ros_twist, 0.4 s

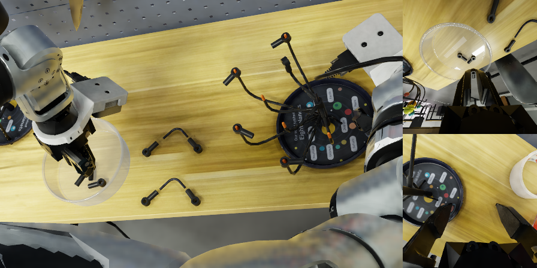R 332 -162 16, 42 24 -87, 59 -80 7, 82. L 216 217 55, -23 15 -96, -54 -84 0, 10. Camera -15 -215 697, 37 37 -85, 15 -93 -33

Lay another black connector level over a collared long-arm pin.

right_twist: {linear: {x: 0.000, y: -0.001, z: 0.000}, angular: {x: 0.00, y: 0.00, z: 0.00}}
right_gripper: {position: 0.082}
left_twist: {linear: {x: -0.001, y: -0.002, z: 0.001}, angular: {x: 0.00, y: 0.00, z: 0.00}}
left_gripper: {position: 0.003}
